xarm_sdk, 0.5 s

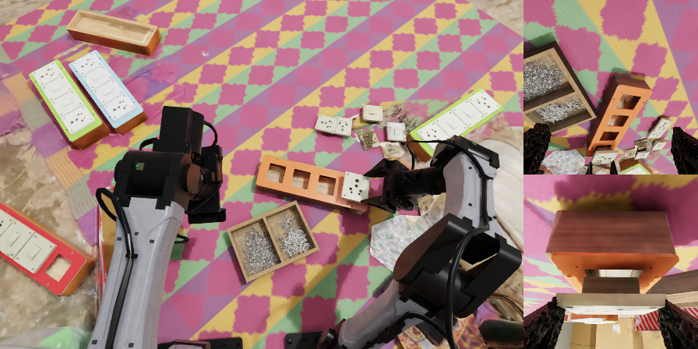R 354 -285 82, 18 58 -79, -95 31 1, 72. L 338 76 213, 24 -20 -95, 97 1 25, 93. Camera 145 -1 764, 36 -3 -93, -7 -100 0
right.set_servo_cartesian([354.0, -285.3, 82.1, 179.5, 37.7, -108.3])
right.set_gripper_position(654)
left.set_servo_cartesian([337.8, 75.8, 213.4, 165.5, 11.4, 87.7])
left.set_gripper_position(837)

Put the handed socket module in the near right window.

right.set_servo_cartesian([351.8, -156.9, 136.1, 188.4, 32.4, -94.9])
right.set_gripper_position(553)
left.set_gripper_position(840)
